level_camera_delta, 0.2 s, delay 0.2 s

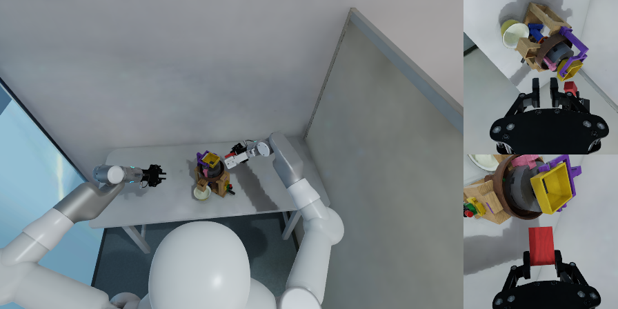R 26 875 701, -50 76 41, -46 -64 62, 32. L -282 854 568, 44 76 47, 3 -54 84, 13. Camera 1142, 1 78 63, 100 -1 0

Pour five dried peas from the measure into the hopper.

R543549501517498443468 L500500500500500500499
